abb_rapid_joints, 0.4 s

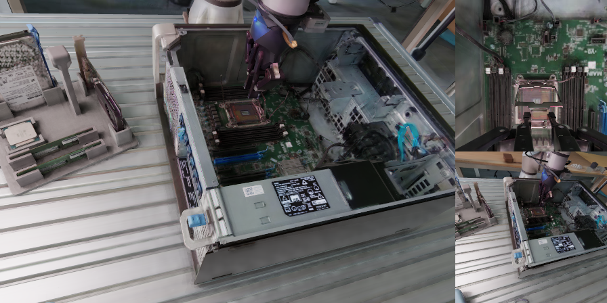R joints 64 -107 141 -126 -92 64, 334 -21 100, 0 0 -100, 100 0 0, 21. Camera 737 -264 497, -52 30 -80, 27 95 18
MoveAbsJ [63.5,-106.8,140.8,-126.0,-91.7,63.6], vmax, fine, tool0;
g_MoveTo 20.6;

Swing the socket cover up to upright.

MoveAbsJ [68.0,-106.8,140.8,-125.9,-91.9,68.1], vmax, fine, tool0;
g_MoveTo 20.3;
